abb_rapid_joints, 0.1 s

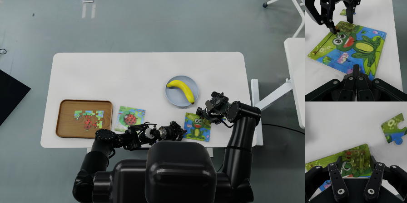R joints 87 -11 -64 62 20 21 -20, 361 -263 15, -1 -1 -100, -45 -89 1, 61. L joints -43 -9 4 -56 -54 1 2, 286 -140 18, 21 -78 -59, -96 -26 0, 0. Camera 20 29 1296, 32 1 -95, 3 -100 0
T_ROB_R: MoveAbsJ [87.2,-11.1,-64.3,62.3,20.1,21.4,-19.9], vmax, fine, tool0;
T_ROB_R: g_MoveTo 61.2;
T_ROB_L: MoveAbsJ [-43.1,-8.8,3.9,-55.9,-54.4,0.5,1.7], vmax, fine, tool0;
T_ROB_L: g_MoveTo 0.0;

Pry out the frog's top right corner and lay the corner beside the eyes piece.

T_ROB_R: MoveAbsJ [87.3,-11.0,-64.1,62.5,20.1,21.3,-19.6], vmax, fine, tool0;
T_ROB_R: g_MoveTo 61.5;
T_ROB_L: MoveAbsJ [-42.7,-8.5,4.3,-55.4,-54.5,1.2,1.6], vmax, fine, tool0;
